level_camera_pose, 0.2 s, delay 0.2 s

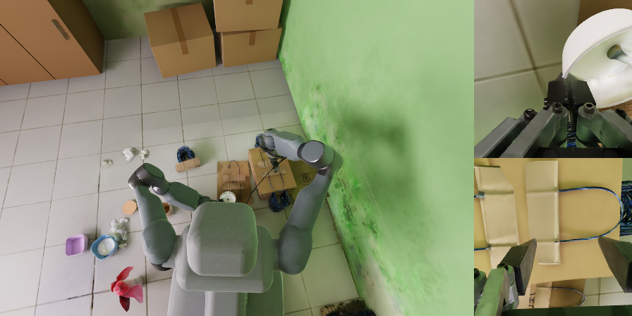R 245 1273 487, 18 97 -15, 21 -19 -96, 59. L -31 1470 290, 41 90 16, -6 -15 99, 3. Camera 1550, 2 92 40, 100 -2 0
R561818372518597485521481404059 L492868322541590516494485599003

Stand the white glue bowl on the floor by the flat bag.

R561818372518597485521481404060 L507867314541590515495486599000
